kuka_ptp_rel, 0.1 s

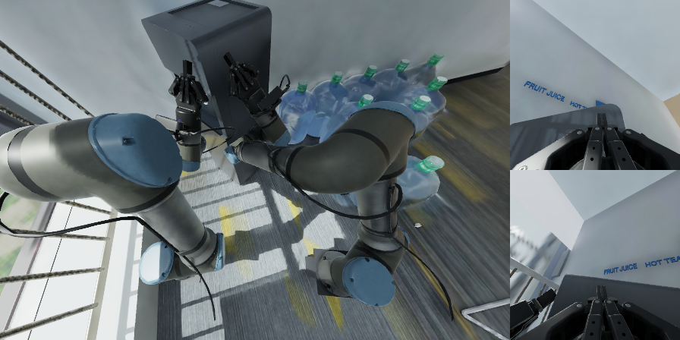R joints -43 -128 -87 85 100 -2, 528 110 852, 31 56 76, 77 -62 14, 0. L joints -76 -109 -120 107 72 -27, 483 216 854, 53 -19 83, -32 -95 0, 0. Camera 53 -8 1061, 48 7 -87, 7 -100 -4

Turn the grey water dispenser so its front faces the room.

R: PTP_REL {A1 0.01, A2 -0.04, A3 0.06, A4 -0.05, A5 0.00, A6 0.00}
L: PTP_REL {A1 -0.08, A2 -0.06, A3 0.08, A4 -0.05, A5 0.05, A6 0.06}
L: GRIP(0.1)
